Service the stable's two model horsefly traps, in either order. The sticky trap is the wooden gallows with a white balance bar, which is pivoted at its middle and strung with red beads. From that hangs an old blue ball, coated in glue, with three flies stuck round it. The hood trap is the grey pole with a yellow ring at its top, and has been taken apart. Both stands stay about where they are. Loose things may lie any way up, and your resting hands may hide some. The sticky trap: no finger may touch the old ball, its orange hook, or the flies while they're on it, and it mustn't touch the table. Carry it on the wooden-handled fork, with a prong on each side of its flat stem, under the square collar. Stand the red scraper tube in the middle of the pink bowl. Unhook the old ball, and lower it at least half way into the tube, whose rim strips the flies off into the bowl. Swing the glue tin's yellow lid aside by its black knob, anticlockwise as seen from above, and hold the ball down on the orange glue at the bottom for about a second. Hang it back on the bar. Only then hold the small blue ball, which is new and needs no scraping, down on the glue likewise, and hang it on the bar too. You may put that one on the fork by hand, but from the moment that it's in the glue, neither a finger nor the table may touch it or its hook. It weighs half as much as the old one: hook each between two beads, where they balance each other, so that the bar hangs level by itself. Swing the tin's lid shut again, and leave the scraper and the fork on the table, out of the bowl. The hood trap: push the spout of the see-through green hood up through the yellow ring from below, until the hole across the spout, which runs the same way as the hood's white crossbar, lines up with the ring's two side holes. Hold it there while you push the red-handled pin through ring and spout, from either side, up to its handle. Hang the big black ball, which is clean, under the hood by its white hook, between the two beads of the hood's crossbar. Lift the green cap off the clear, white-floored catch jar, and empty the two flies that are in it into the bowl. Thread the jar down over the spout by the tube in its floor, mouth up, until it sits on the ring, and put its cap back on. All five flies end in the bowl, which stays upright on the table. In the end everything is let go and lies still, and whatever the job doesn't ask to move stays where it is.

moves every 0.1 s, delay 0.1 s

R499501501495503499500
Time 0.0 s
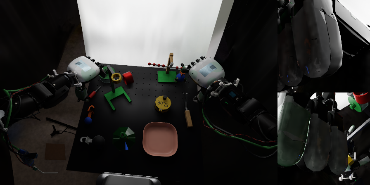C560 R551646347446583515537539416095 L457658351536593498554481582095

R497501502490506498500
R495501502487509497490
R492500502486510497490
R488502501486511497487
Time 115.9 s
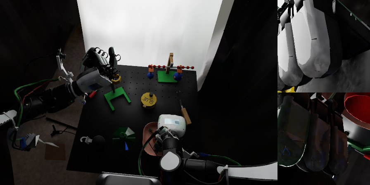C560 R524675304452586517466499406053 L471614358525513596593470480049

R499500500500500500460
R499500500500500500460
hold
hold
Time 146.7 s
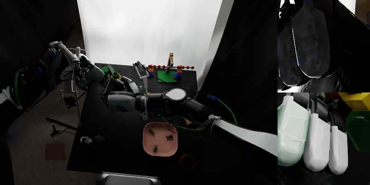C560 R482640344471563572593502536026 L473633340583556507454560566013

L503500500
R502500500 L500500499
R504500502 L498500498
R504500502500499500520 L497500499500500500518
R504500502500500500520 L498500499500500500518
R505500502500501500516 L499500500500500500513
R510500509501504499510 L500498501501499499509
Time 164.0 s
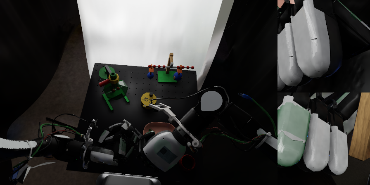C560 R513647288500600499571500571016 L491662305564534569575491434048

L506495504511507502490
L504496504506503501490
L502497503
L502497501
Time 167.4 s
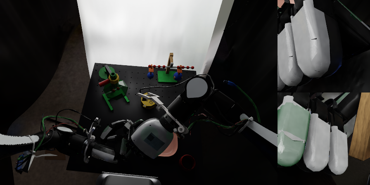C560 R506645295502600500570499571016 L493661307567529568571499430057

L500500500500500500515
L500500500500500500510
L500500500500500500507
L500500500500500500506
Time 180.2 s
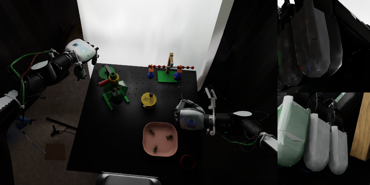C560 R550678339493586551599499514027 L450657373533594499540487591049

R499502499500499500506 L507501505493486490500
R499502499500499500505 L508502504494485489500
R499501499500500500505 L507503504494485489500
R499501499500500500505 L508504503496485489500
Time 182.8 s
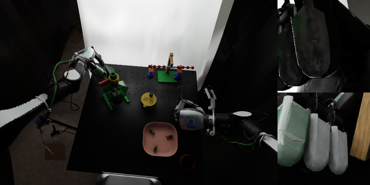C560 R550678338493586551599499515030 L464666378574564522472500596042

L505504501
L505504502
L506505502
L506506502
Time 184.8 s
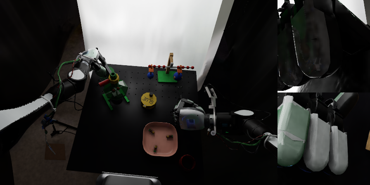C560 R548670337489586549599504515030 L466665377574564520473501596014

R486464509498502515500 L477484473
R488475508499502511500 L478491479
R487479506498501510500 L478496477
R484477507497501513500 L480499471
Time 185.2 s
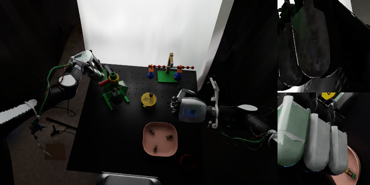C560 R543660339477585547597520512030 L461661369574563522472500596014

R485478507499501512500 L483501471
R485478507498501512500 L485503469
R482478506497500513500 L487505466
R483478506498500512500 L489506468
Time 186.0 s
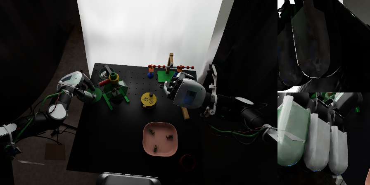C560 R532642345450575543584554503030 L455666344574563522472500596014

R477474506497500516500 L498513471499499501490
R482479505498500512500 L498510478
R483481504498500511500 L500511486
R483480505497501512500 L500511493
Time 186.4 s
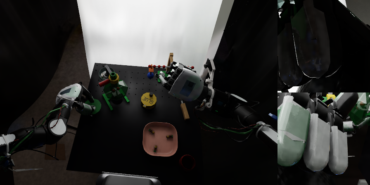C560 R526635347439568542575566501030 L455670336574564521471501596014

R483480505497501512500 L501512495
R488488502499500507500 L501509496
R490491502499500505500 L502505498
R491490502498500505500 L501503500
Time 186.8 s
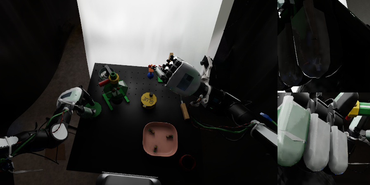C560 R521628349431560541565576498030 L455673335574564522471501596014

R491489503499500506500 L500503501
R492491502499500505500 L500503501
R492494502499500504500 L500502501
R493493502499500504500 L500501501
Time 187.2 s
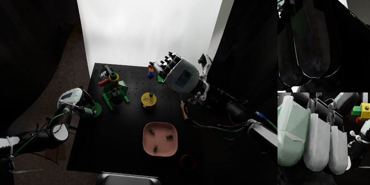C560 R519625350428556540560580497030 L455675335574564522471500596014

R494493502499500504500 L500501501
R494493501499500504500 L500502501
R495495501499500503500
R496498500 L500501501500500499525
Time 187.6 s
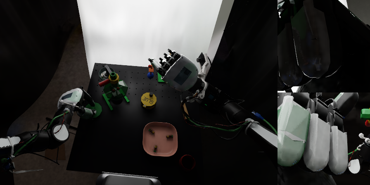C560 R517623351425553540556583495030 L455675335574564522471500596014

R498499500 L500500501500501499525
L499500500500500500518
L499500500500500500511
L500500500500500500508
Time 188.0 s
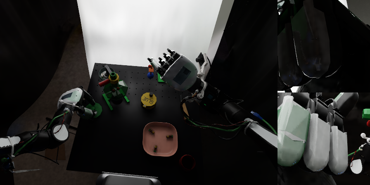C560 R517623351425553540556583495030 L455675335574563522472500596027

L500500500500500500506
L501499500500500500505
L500500500500500500505
L500500500500500500505
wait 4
L496491500
L492481499
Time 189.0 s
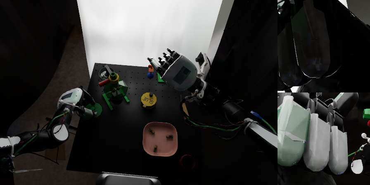C560 R517622351425553540556583495030 L455675335574564521472501596030

L489476508501500501509
L488475517501500501509
L493482529501500501520
L498489537501500501519
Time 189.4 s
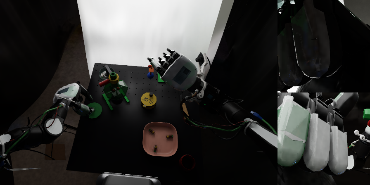C560 R517622351425553540556583495030 L452668339573566520473501596037

L502494535501500500514
L507497534501501499523
L508499537500502500520
L508499538500502501515
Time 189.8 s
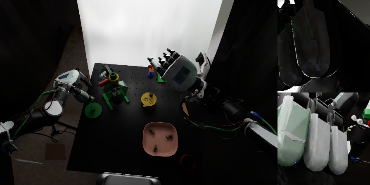C560 R517622351425553540556583495030 L451666353571567520474499596055

L508499539500501501523
L509500536500501500520
L510500532501501500516
L509501522500501500510
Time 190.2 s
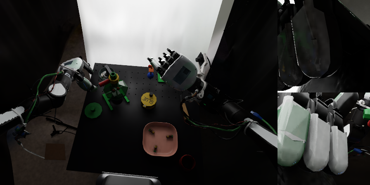C560 R517622351425553540556583495030 L452666366570569519475498597071

L510504517499501500519
L509505514499502500517
L509505513500502500513
L508505510500501501509
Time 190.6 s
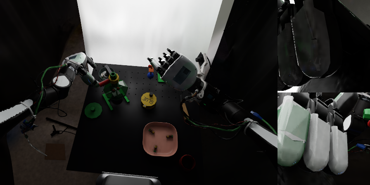C560 R517622351425553540556583495030 L454667371570569518476499597082

L506504508499501501507
L506503508499501500505
L506503508
L505503508
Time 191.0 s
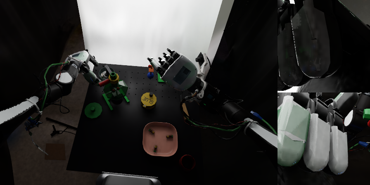C560 R517622351425553540556583495030 L455668375569570517477500597085

L505503506
L504502503
L503501501
hold
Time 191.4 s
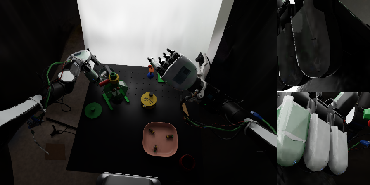C560 R517622351425553540556583495030 L456669376569570517477500597086

hold
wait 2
L505505502500500500506
L510510504500500500506
L514513504499500500505
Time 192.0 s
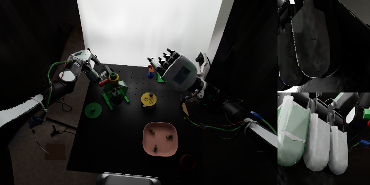C560 R517622351425553540556583495030 L457670377569570517477499597086

L515514502
L513512501
L511510500
L507506500
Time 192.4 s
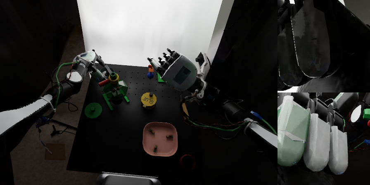C560 R517622351425553540556583495030 L462674379570570517477500597087

L505506500
L504506501
L505507501
L506507501
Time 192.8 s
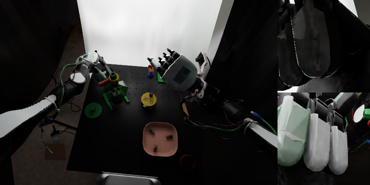C560 R517622351425553540556583495030 L463675379569570517477500597087

L505506500
L503503499500501501460
L501502499500500501460
L499501499500500500460
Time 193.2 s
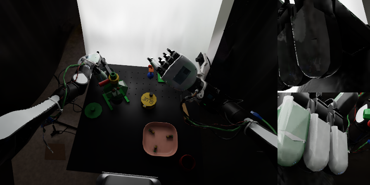C560 R517622351425553540556583495030 L465677379569570516477500597070

L500501499500500500460
L499501499500500500460
L500501499500500500460
hold
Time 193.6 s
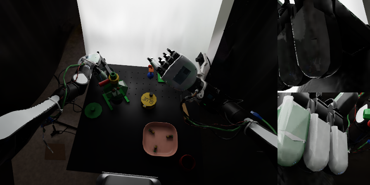C560 R517622351425553540556583495030 L465677379569570517477500597070

hold
hold
hold
L496488496500502501490
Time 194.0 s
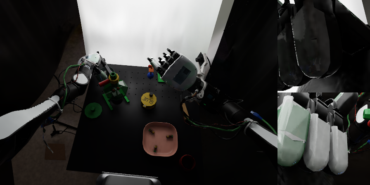C560 R517622351425553540556583495030 L465677379570570517477500597070

L492475493500503501490
L485463481501506501490
L476455471503509501490
L469454462504511501490
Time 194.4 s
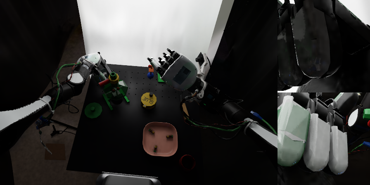C560 R517622351425553540556583495030 L465670372569572509487501599070

L465455457504511502490
L468458453504510503490
L473459450504510504490
L480466456504508503490
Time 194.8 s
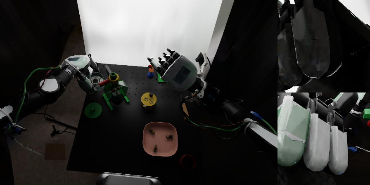C560 R517622351425553540556583495030 L455655352564577499507496600070

L486471463504505501490
L488477466504505502490
L492483476503504501490
L495485476503504502490
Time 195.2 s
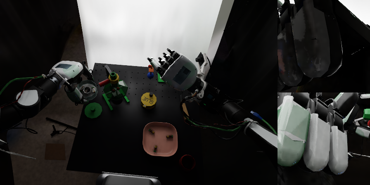C560 R517622351425553540556583495030 L453648340562578496516493598070

L499484470504505503490
L502482465504506503490
L501487475503504502490
L507489477504506502490
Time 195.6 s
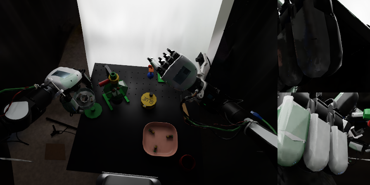C560 R517622351425553540556583495030 L454643327557582493526490596070

L512491474505509505490
L515492473504509504490
L525497479503512504490
L531502485504514506490
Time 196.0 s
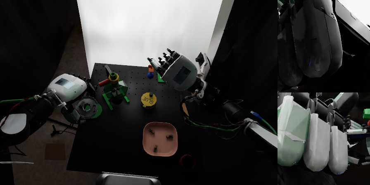C560 R517622351425553540556583495030 L459642318548587491540487591070

L530502491503511503490
L534505494503512503490
L537509497504514505490
L536509498503513505490
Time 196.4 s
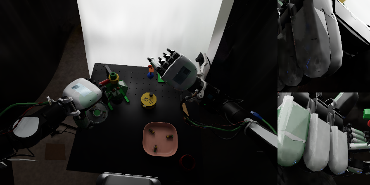C560 R517622351425553540556583495030 L468644316542590489552486584070

L538509498503512504490
L541509499504513504490
L538509499504512505490
L540510498503512504490
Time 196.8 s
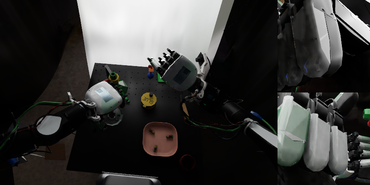C560 R517622351425553540556583495030 L480648315531594489567487573070

L542511499504512505490
L542512499505512505490
L544512497504512504490
L544513498505512505490
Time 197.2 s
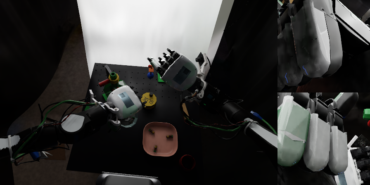C560 R517622351425553540556583495030 L493652315521597491578488562070

L545513498505512505490
L531507497503508503490
L532507496503507503490
L535509499506509505490
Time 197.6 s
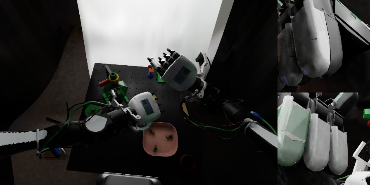C560 R517622351425553540556583495030 L506658315512599495587492549070

L538510500506509505490
L535508494509508505490
L529504492513507506490
L519500491516504507490
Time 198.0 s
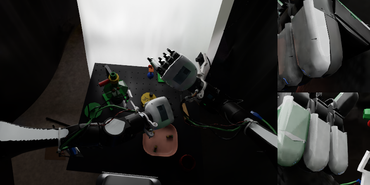C560 R517622351425553540556583495030 L515661316504600507591494541070

L512498489517502506490
L509497489518501506490
L507497489518501506490
L507497490518501506490
